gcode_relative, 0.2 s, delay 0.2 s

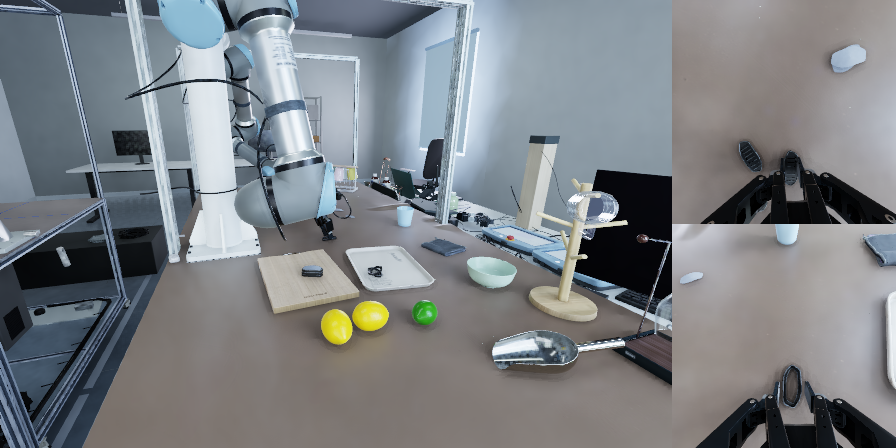R 398 -63 23, 32 5 -94, 17 -99 1, 43. L 391 375 14, 0 0 -100, 43 -90 0, 21. Camera 49 -1247 464, 29 91 -31, 95 -31 0

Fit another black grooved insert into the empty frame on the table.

T1 G91 G1 X-3.2 Y-0.2 Z0.6 A1.3 B-7.8 C0.1 S41.7
T2 G91 G1 X0.0 Y0.0 Z0.0 A0.0 B0.0 C0.0 S0.1
